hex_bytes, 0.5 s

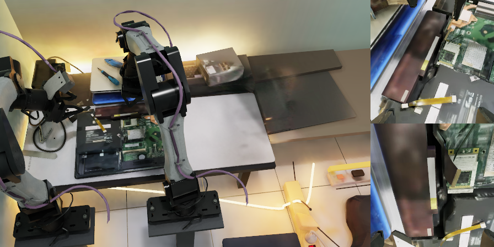R -169 834 709, -25 97 -6, 11 -4 -99, 61. L -312 774 630, 69 60 39, 50 -1 -87, 50. Camera 952, 0 81 59, 100 0 0

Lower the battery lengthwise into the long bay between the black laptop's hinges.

8137F281B7FF7FF810510800800800800800800715
